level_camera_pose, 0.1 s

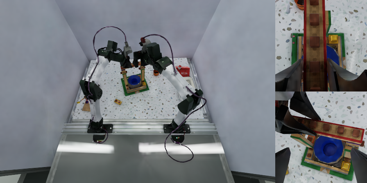R -18 577 598, -55 39 74, 83 18 52, 85. L -89 663 647, 83 52 22, 27 -3 -96, 32. Camera 932, -4 86 51, 100 5 0
R495644399445539574583518552085 L478666412583552522527497404032

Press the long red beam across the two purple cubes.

R499647409454549574586504551086 L477667408581555519528491405000
